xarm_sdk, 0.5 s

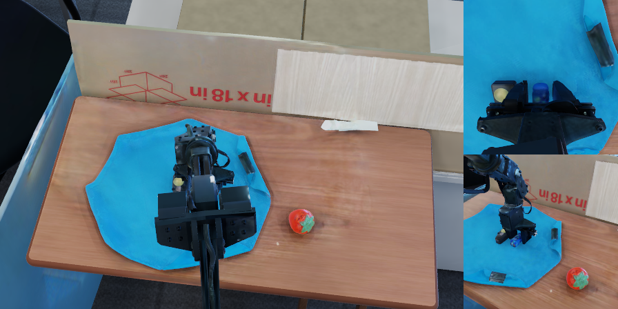R 314 65 14, 3 -1 -100, -2 -100 1, 30. Camera -196 -40 965, 52 6 -85, 12 -99 0
arm.set_servo_cartesian([313.5, 65.4, 14.4, 179.7, -1.8, -0.9])
arm.set_gripper_position(511)

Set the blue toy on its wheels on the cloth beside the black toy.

arm.set_servo_cartesian([312.7, 65.4, 31.6, 179.5, -1.1, -1.4])
arm.set_gripper_position(842)
